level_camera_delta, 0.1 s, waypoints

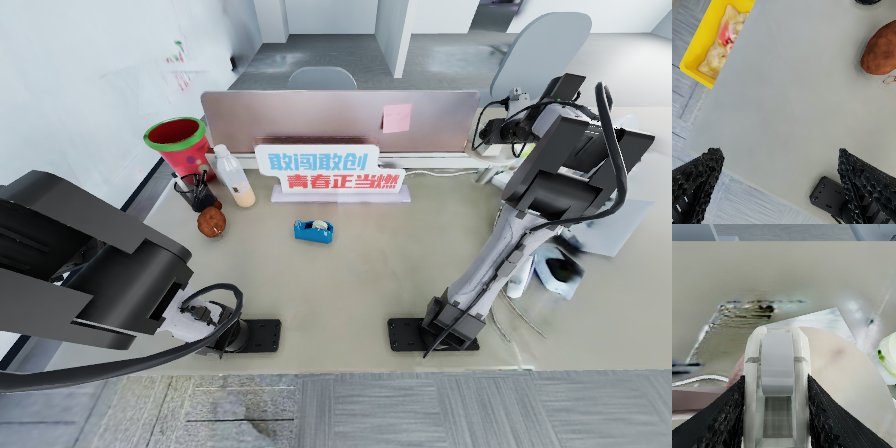R 483 364 617, 1 58 82, 100 -1 0, 42. L -478 366 171, -16 94 29, 87 0 49, 92. Camera 558, 0 81 59, 100 0 0

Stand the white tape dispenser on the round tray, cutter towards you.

R494501496501498500458 L501500500500501500501
